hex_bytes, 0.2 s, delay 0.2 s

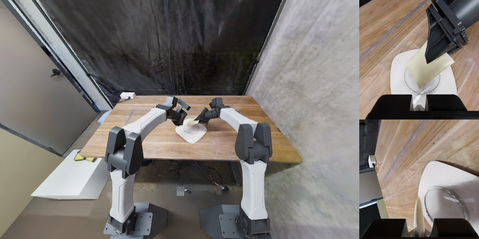R 98 542 497, -65 63 43, 54 77 -33, 8. L 3 530 458, 57 72 41, 58 0 -81, 0. Camera 650, -1 72 69, 100 2 0

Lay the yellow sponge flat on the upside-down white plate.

8068028018057FF7F9E537FE7FB7FD800800800FFF
